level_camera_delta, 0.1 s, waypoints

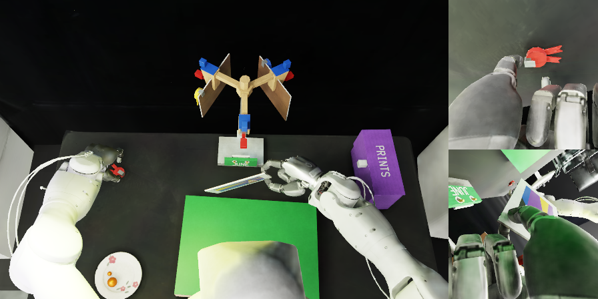R 109 1087 448, -81 59 -2, 13 15 -98, 2, tips -41 -92 191, -38 -99 191, -22 -77 99, -1 -79 92, 17 -86 81. L -353 1192 525, 0 100 0, -11 0 99, 47, tips -50 71 198, -48 127 199, -20 76 100, 0 77 94, 19 84 83. Camera 1232, 0 90 45, 100 1 0

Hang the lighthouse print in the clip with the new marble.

R500518546485511515498t500500500i500500500 L500500500500500500503t500500500i500500500m500500500r500500500l500500500
